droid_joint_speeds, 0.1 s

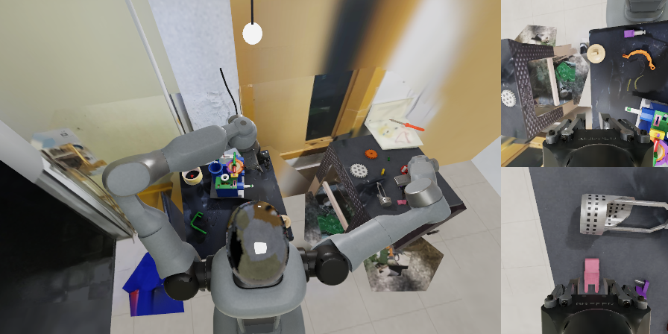R joints -118 -28 26 58 20 24 -49, 336 -779 24, -7 -21 -98, 100 0 -7, 39. L joints 103 70 -89 -98 -42 -21 60, 393 -72 330, 9 -31 -95, -8 94 -32, 22. Camera -173 16 1247, 54 -3 -84, -8 -100 -2

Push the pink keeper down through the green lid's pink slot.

[0.00, 0.00, 0.00, 0.00, 0.00, 0.00, 0.00, 0.92, 0.00, 0.00, 0.00, 0.00, 0.00, 0.00, 0.00, 0.79]
